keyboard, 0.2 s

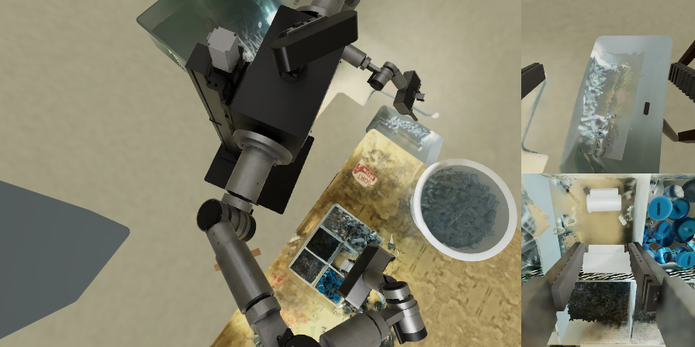R 272 894 -133, -1 100 0, -60 -1 -80, 32. L 712 1157 506, 71 65 -27, -38 2 -93, 92. Base. Head -40 52. Camera 972, 0 98 18, 100 0 0

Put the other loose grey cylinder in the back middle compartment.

R> d8 f15 s4 e1 l1 x32
